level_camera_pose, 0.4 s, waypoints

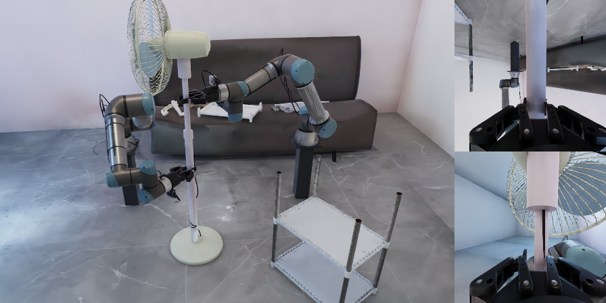R -213 617 1582, -91 1 -42, -42 0 91, 37. L -199 994 1595, 62 0 78, -78 0 62, 37. Camera 1205, -1 49 87, 100 2 0
R447654645409501458458500591037 L450748649562500578422500562037

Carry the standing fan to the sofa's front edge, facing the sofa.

R447652645409500458458500591000 L451747649562500578422500562000
